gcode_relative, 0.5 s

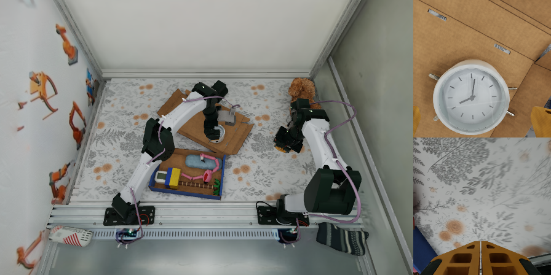R 239 -296 142, 9 15 -98, -49 -85 -18, 0. L 369 -47 83, -4 -26 -97, -100 7 3, 93. Camera -179 -1 946, 50 0 -87, 0 -100 0

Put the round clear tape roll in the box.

T2 G91 G1 X2.7 Y1.4 Z-17.5 A2.3 B-0.6 C1.8 S92.9
